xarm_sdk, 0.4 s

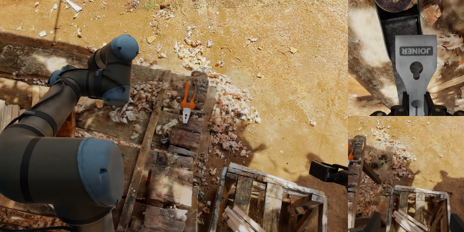R 368 -323 425, 48 2 -88, 1 -100 -2, 88. L 661 417 122, 7 62 -78, -97 22 9, 21. Camera 112 -22 1073, 43 9 -90, 20 -98 0
right.set_servo_cartesian([368.3, -323.0, 425.4, -178.9, -28.9, 0.0])
right.set_gripper_position(850)
left.set_servo_cartesian([661.2, 417.0, 121.9, 173.6, 37.9, -106.9])
left.set_gripper_position(201)

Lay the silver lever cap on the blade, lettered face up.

right.set_servo_cartesian([368.3, -323.1, 425.4, -178.9, -28.9, 0.0])
left.set_servo_cartesian([666.8, 423.0, 118.5, 179.9, 41.3, -96.4])
left.set_gripper_position(98)
